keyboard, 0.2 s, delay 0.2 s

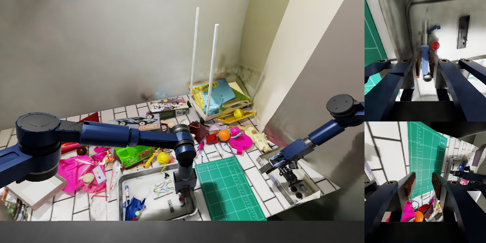R 339 657 315, -58 79 -17, -75 -61 -25, 32. L 10 774 266, 0 100 0, -98 0 -19, 13. Base. Camera 794, 0 75 66, 100 0 0

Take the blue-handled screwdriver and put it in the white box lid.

R> a50 r8 w7 k3 e1 j8 L> x13
